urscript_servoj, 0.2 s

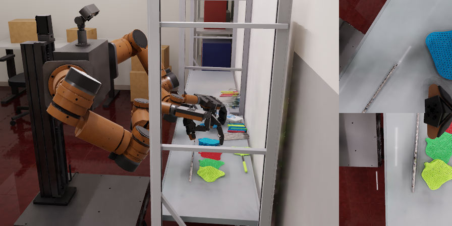R joints 149 -93 10 80 -24 -109 -99, 487 -165 139, -1 0 -100, -75 66 1, 112, tips -94 -58 161, -150 -177 146, -125 -198 142, -37 -90 43, -19 -109 34. L joints -124 -92 -51 63 -131 99 -87, 548 316 26, -7 -14 -99, 21 96 -16, 98, tips -94 62 158, -137 166 150, -114 187 148, -37 90 43, -18 109 34. Camera 508 -1777 851, -9 93 -34, 100 10 0
servoj([2.6054, -1.6261, 0.1720, 1.3945, -0.4237, -1.8971, -1.7321]) # right
rq_move(65) # right
set_thumb([-0.094, -0.058, 0.161]) # right
set_index([-0.150, -0.177, 0.146]) # right
set_middle([-0.125, -0.198, 0.142]) # right
set_ring([-0.037, -0.090, 0.043]) # right
set_little([-0.019, -0.109, 0.034]) # right
servoj([-2.1661, -1.6014, -0.8879, 1.0924, -2.2828, 1.7306, -1.5240]) # left
rq_move(90) # left
set_thumb([-0.094, 0.062, 0.158]) # left
set_index([-0.137, 0.166, 0.150]) # left
set_middle([-0.114, 0.187, 0.148]) # left
set_ring([-0.037, 0.090, 0.043]) # left
set_little([-0.018, 0.109, 0.034]) # left

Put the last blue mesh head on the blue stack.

servoj([2.6133, -1.6249, 0.1693, 1.4038, -0.4266, -1.8795, -1.7319]) # right
rq_move(66) # right
set_little([-0.019, -0.109, 0.035]) # right
rq_move(91) # left
set_index([-0.137, 0.165, 0.151]) # left
set_middle([-0.113, 0.186, 0.148]) # left
set_little([-0.019, 0.109, 0.034]) # left
